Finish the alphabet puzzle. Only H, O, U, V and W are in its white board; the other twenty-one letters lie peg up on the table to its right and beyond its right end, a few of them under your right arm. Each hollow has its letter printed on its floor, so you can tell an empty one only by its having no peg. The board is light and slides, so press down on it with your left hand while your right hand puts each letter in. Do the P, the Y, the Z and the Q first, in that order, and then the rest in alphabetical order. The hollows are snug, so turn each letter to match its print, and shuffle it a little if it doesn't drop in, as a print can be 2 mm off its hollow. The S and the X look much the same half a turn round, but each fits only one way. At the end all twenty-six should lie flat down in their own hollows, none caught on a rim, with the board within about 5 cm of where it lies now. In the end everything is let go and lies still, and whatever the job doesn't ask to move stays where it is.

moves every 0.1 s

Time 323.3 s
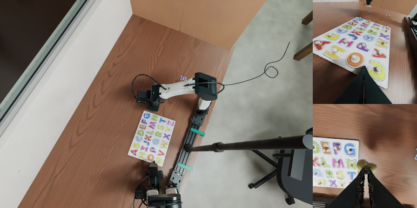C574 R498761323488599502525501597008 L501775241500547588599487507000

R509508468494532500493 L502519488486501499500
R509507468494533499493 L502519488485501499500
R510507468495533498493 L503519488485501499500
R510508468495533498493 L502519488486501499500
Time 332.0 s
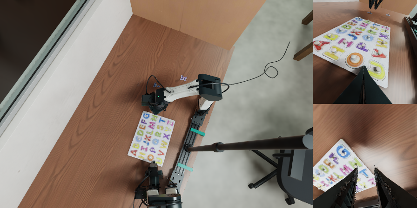C574 R505764322492600502579505561036 L501775241500548588599487507000

R492491540504483506500 L503519489486502498500
R491493541504483505500 L503519488486501498500
R490494543504483504500 L502519488486501498500
R488494542504483505500 L502519489486501499500
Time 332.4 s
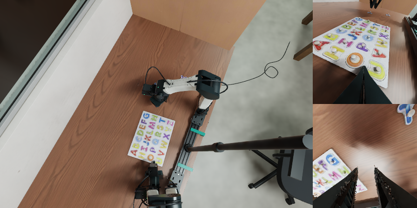C574 R507765335494600503572502570036 L501775241500548588599487507000

R485494543504483506500 L503519489486502499500
R483494545504482506500 L503519489486501498500
R483495544504483506500 L503519488486501498500
R483495545505483506500 L503519488486501498500
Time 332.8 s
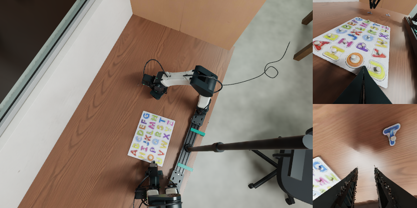C574 R507768348495600504562500578036 L501775241500548588599487507000

R483494546505483506500 L503519489486501498500
R483493545505484506500 L503519489486502499500
R485496543504483505500 L503519489486502498500
R486497539503483504500 L503519488486501498500
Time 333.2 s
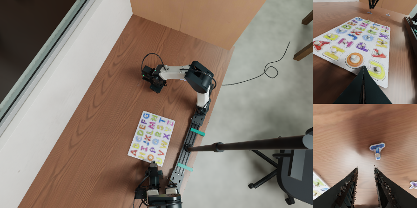C574 R506770360496600504551498586036 L501775241500548588599487507000

R487498534503485504500 L502519488486501499500
R489500526502485503500 L502519489486501499500
R491501519501486502500 L503519489486502498500
R491501516500488502500 L503519489486501498500
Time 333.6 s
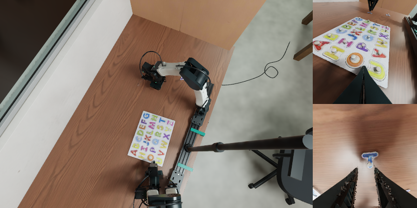C574 R506774365499600502540498592036 L501775241500548588599487507000

R491500514500490503500 L503519488486501498500
R491498512501493504500 L503519488486501498500
R491497509501495504500 L503519489486501498500
R492497508500497503500 L503519489486502499500
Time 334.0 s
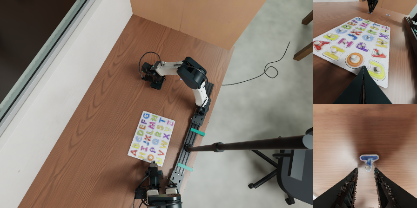C574 R506777366502600501534499594036 L501775241500548588599487507000

R492499508500499503500 L503519489486502498500
R491497508501499504500 L503519488486501498500
R490494509501500505500 L502519488486501499500
R490492509501500505500 L502519489486502499500
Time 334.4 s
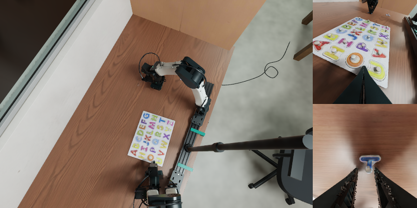C574 R507778365503600500533499594036 L501775241500548588599487507000

R490492509501500505500 L503519489486502498500
R490492509502500505500 L502519489486501498500
R489492509502500506500 L502519488486501499500
R491493507501499505500 L503519488486501498500
R493494505501499504500 L503519489486501498500
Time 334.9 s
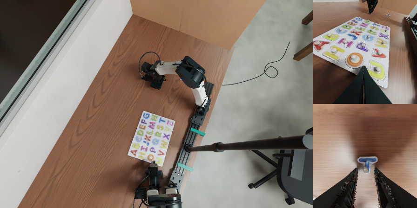C574 R506778367502600500533499594036 L501775241500548588599487507000

R494495504501499503500 L503519489486502499500
R496496502 L503519489486502498500
R496496501 L503519488486501498500
R497497500 L502519488486501499500
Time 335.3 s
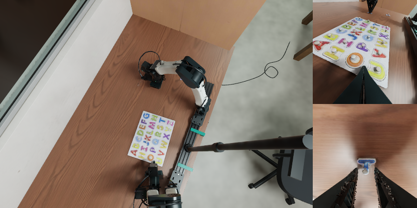C574 R505777368501600501532499595036 L501775241500548588599487507000

R498497500 L502519488486501499500
R499498500 L503519489486502499500
R499498500 L503519489486502498500
R499498500 L503519489486502498500
R499498500 L502519488486501499500
R499498500 L502519488486501499500
R499498500 L502519489486502499500
R499498500 L503519489486502498500
L503519489486502498500
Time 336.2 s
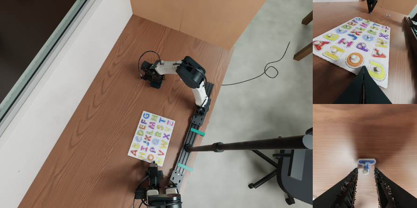C574 R505777368500600501532499595036 L501775241500548588599487507000

L502519488486501499500
L502519488486501499500
L502519488486502499500
R500500500500501500464 L503519489486502499500
R501501500500501500464 L503519489485502499500
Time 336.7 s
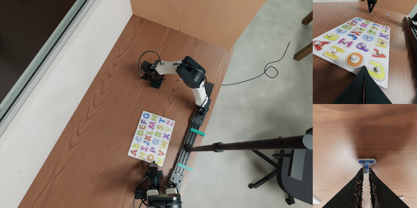C574 R505777368500600501532499595011 L501775241500547588599487507000

R500500500500500500487 L503519489485502498500
R501500500500500500493 L502519488485501498500
R496483503503500505493 L502519488485501499500
R491466505506500509493 L502519488485501499500
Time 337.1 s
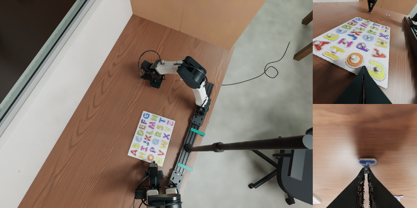C574 R504774369497600503532498595008 L501775241500547588599487507000

R491463501507499509493 L502519488485501499500
R495471495505499507493 L502519488485501499500
R502485481 L502519488485501498500
R507493469 L502519488485501498500
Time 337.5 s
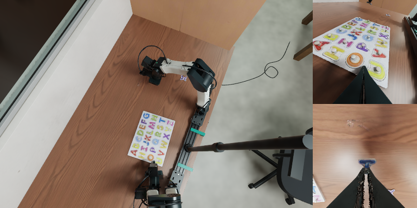C574 R500762368485598510532495595008 L501775241500547588599487507000

R511500456497499497493 L502519488485501499500
R514505451497500496493 L502519488485501499500
R514508456497501496493 L502519488485501499500
R514509456497502496493 L502519488485501499500
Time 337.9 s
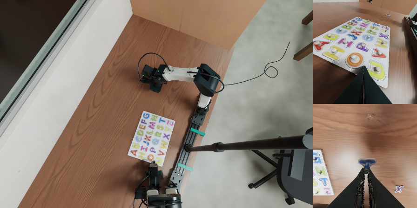C574 R501759355483598508528497596008 L501775241500547588599487507000

R514510456497503496493 L502519488485501499500
R514510459497503496493 L502519488485501498500
R513511459497503496493 L502519488485501498500
R514512458497503496493 L502519488485501499500
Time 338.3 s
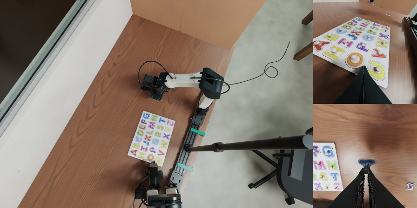C574 R503760341483598506527499596008 L501775241500547588599487507000

R514513459498503496493 L502519488485501499500
R513513460498504497493 L502519488485501499500
R513514459498504497493 L502519488485501499500
R514514461498504497493 L502519488485501498500
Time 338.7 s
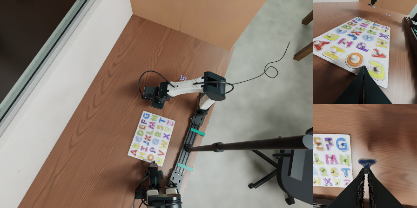C574 R504761327483598503525502597008 L501775241500547588599487507000

R515515461498504496493 L502519488485501498500
R515516461498504495493 L502519488485501499500
R515516463498504495493 L502519488485501499500
R517518468499504493493 L502519488485501499500
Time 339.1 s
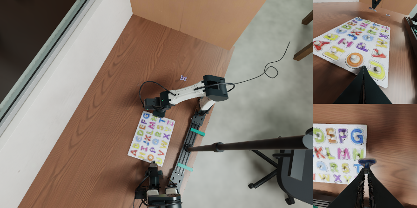C574 R506762314483599500524504597008 L501775241500547588599487507000

R518520474499504491493 L502519488485501499500
R518521478500504490493 L502519488485501498500
R518523483501503490493 L502519488485501498500
R518524489501503489493 L502519488485501499500
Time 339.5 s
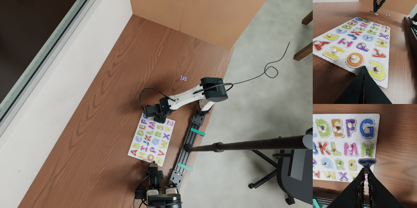C574 R508764307486599499525505597008 L501775241500547588599487507000

R518524494502502489493 L502519488485501499500
R518524497502502489493 L502519488485501499500
R517523497503501489493 L502519488485501499500
R517522497503501490493 L502519488485501498500
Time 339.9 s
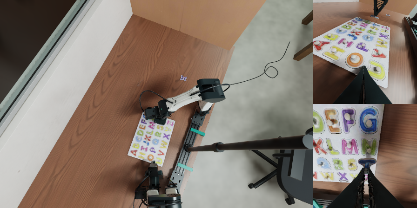C574 R509768305491600499526503596008 L501775241500547588599487507000

R517522497503501490493 L502519488485501498500
R516520498503501490493 L502519488485501499500
R515518500503501491493 L502519488486501499500
R513515500502500493493 L502519488485501499500
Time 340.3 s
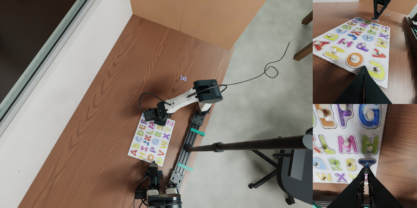C574 R511770305495600500527501596008 L501775241500547588599487507000

R512512500502500494493 L502519489485501498500
R512512500502500494493 L502519489485501498500
R512512500502500494493 L503519488486501498500
R512512500502500494493 L503519488485501498500
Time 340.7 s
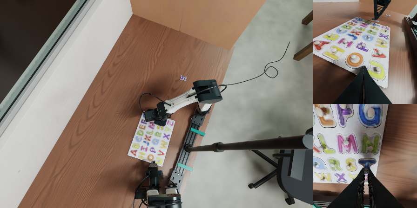C574 R511771304496600500527501596008 L501775241500547588599487507000

R511511501502501495493 L502519488485502499500
R509508502502501496493 L502519488485502499500
R506504502 L502519488485501499500
R503502501 L502519488485501499500
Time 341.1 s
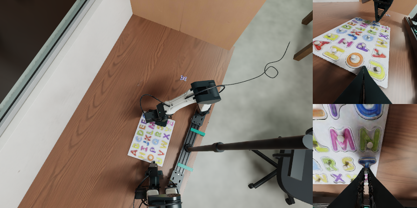C574 R513773304500600501527499596008 L501775241500547588599487507000

R502501501 L502519488485501499500
L502519488485502499500
L502519488485502499500
L502519488486501499500
R500503501501501499493 L502519488485501499500
R501505501501502498493 L502519488485502499500
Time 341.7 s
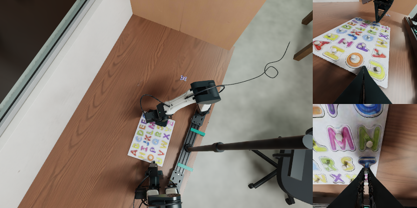C574 R514774304501600501528499596008 L501775241500547588599487507000

R502507501501502497493 L502519488485502499500
R502506501501501498493 L502519488485501499500
R502506501501501498493 L502519488485501499500
R501503501 L502519488485501499500
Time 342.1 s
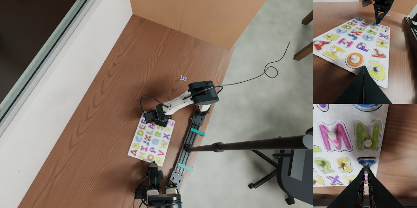C574 R515775305503600502529497596008 L501775241500547588599487507000

R500501501501500500493 L502519488485502499500
L502519488485502499500
L502519488486502499500
L502519488485501499500
L502519488485502499500
L502519488485501499500
L502519488485501499500
L502519488485501499500
L502519488485501499500
R497499501501500501493 L502519488485501499500
R494497502501501503493 L502519488485501499500
R492498501501501504493 L502519488485501499500
R490498499500501505493 L502519488485501499500
R489500500500501505493 L503519488485501498500
R489502500500500505493 L502519488485501498500
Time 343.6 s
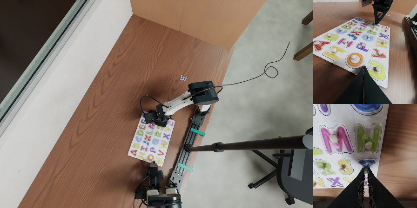C574 R514776305502600503529497596008 L501775241500547588599487507000

R495502500500500502493 L502519488485501499500
R498502500500500500493 L502519488485501499500
R498502500 L502519488485501499500
R500501500500500499493 L502519488485501499500
R502500500 L502519488485501499500
R502500500 L502519488486501499500
L502519488486501499500
L503519489485502498500
L503519489485502498500
L502519488485501499500
L502519488485501499500
L502519488485501499500
L502519488486501499500
R500499500500500500519 L502519488485501499500
R499499500500500501519 L503519489485502498500
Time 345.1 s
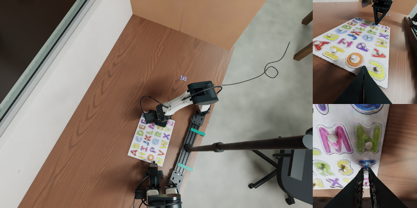C574 R514776305502600503529497596019 L501775241500547588599487507000

R492484498498502507514 L503519489485501498500
R484467497496504515500 L502519488485501499500
R484457500496511516511 L502519488486501498500
R488455505496518514511 L503519488486501498500
